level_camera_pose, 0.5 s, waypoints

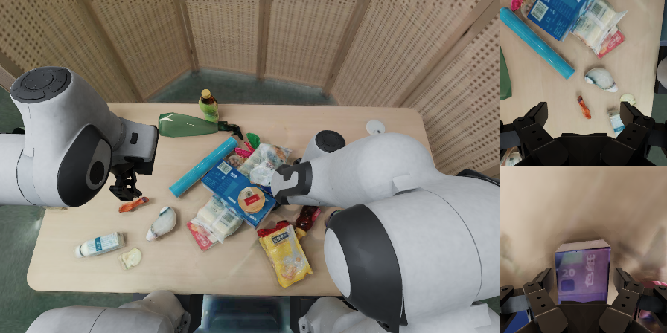R 187 891 293, 1 100 0, 53 0 -84, 72. L -257 597 220, 0 100 0, -4 0 -100, 85. Camera 920, 0 93 38, 100 0 0
R547723323501600500553500416072 L436649305500600500496500400085

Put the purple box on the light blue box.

R547723323500600500554500416008
